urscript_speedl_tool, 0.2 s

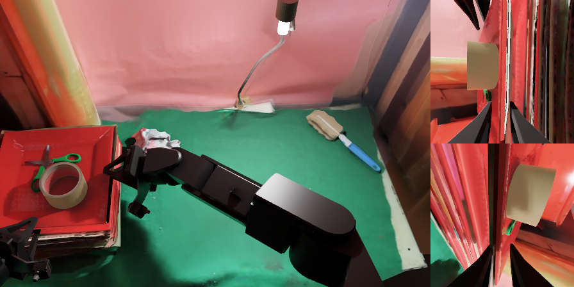R -227 824 479, -91 38 14, -39 -92 -6, 20. L -368 826 353, 33 35 88, 4 92 -38, 22. Camera 925, 0 83 56, 100 0 0

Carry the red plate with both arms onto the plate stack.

speedl(in_tool([-0.007, -0.010, -0.050, 0.03, 0.02, -0.01]), a=5) # right
rq_move(204) # right
speedl(in_tool([0.015, 0.013, -0.046, -0.02, -0.04, 0.02]), a=5) # left
rq_move(203) # left
